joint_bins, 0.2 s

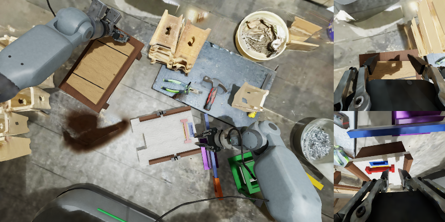R joints 13 55 -94 59 -148 -27 54, 431 -172 158, -30 45 -84, -84 -54 1, 27. L joints 1 -62 51 -33 -71 37 9, 731 310 167, 46 -10 -88, -23 -97 0, 80. Camera 423 -39 1003, 8 4 -100, 41 -91 0

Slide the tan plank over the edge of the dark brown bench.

128 128 128 128 128 128 128 70 129 129 128 126 128 128 126 200
